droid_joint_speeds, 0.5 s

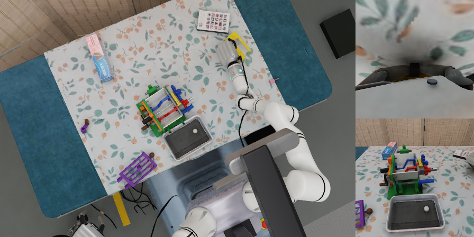R joints 59 -105 1 -41 -18 45 -68, 554 -337 9, 8 -43 -90, 98 20 -1, 13, tips -11 78 128, -9 116 134, -17 87 81, -34 86 77, -53 91 74. L joints 9 -78 17 -90 73 114 0, 179 479 152, 58 -18 -79, 74 52 43, 49, tips -5 60 135, -4 130 143, 7 85 85, 25 87 81, 44 93 78. Camera 255 77 1385, 10 -5 -99, -44 -90 0

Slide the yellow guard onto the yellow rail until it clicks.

[0.08, 0.42, 0.08, -0.66, 0.13, 0.18, -0.11, 1.00, 0.000, 0.000, 0.000, 0.000, 0.000, 0.000, 0.000, 0.000, 0.000, 0.000, 0.000, 0.000, 0.000, 0.000, 0.000, 0.00, 0.00, 0.00, 0.00, 0.00, 0.00, 0.00, 0.47, 0.000, 0.000, 0.000, 0.000, 0.000, 0.000, 0.000, 0.000, 0.000, 0.000, 0.000, 0.000, 0.000, 0.000, 0.000]
